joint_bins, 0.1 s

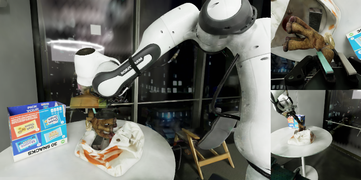R joints -18 18 44 -109 -52 132 86, 656 200 206, 45 -24 -86, 50 86 2, 32. Camera 7 468 429, 75 -65 -13, -66 -75 2

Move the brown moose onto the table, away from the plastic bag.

129 127 128 130 130 126 126 0
